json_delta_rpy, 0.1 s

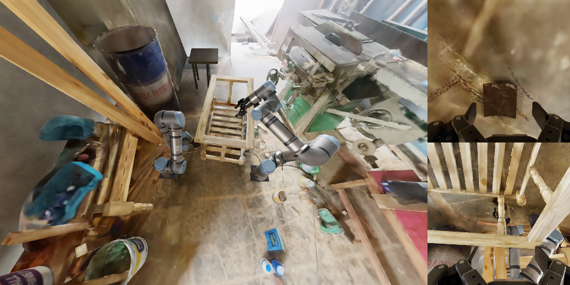R 362 -166 657, -1 61 -79, -100 0 1, 87. L 393 256 41, 17 -19 -97, 75 66 0, 87. Camera -329 -19 1390, 49 2 -87, 3 -100 -1

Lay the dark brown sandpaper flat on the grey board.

{"right": {"grip": 1.00}, "left": {"position": {"x": -0.9, "y": 0.3, "z": -0.2}, "rotation": {"roll": 0.0, "pitch": 0.3, "yaw": -0.4}}}
